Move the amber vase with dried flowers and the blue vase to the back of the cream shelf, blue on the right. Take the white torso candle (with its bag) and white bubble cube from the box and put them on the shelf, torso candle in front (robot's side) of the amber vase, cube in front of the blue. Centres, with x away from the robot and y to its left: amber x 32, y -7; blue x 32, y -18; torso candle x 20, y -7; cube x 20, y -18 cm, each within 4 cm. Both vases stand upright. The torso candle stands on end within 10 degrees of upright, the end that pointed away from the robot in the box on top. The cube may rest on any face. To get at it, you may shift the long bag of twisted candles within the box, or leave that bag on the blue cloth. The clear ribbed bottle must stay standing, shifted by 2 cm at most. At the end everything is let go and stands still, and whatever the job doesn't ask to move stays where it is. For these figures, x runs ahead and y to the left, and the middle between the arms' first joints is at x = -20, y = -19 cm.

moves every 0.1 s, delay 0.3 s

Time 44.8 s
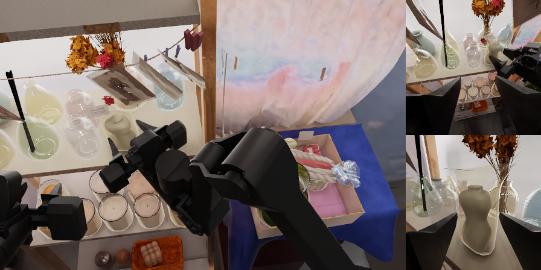C555 R459650356435498576576499565073 L438626314504553584600497497052

hold
R510490488496500497500
R520481477491500493500
R526477471489500491500
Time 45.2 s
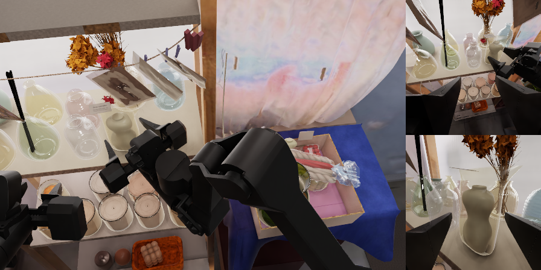C555 R459650356435498576576499565080 L438626314504553584600497497052

R529477471489501491500
R533476471489501491500
R535474471489501491500
R537473471489501490500
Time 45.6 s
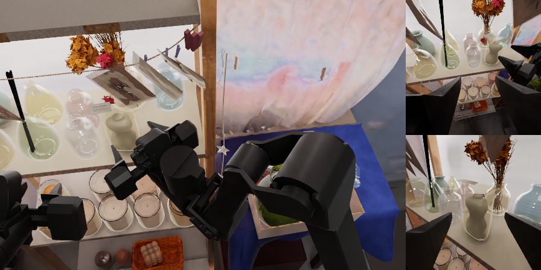C555 R466641347435512575576499565080 L438626314504553584600497497052

R537473471489501490500
R536474471488501490500
R536472472488502491500
R537472471489502491500
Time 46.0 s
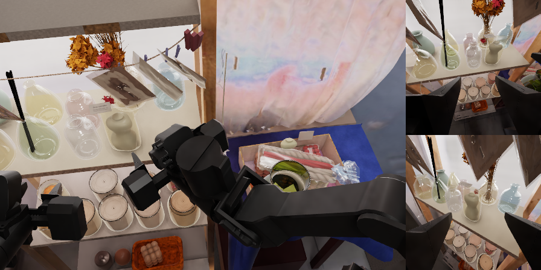C555 R480630335439531573577499564080 L438626314504553584600497497052

R537472471489501491500
R523483483494501494500
R508494494
hold
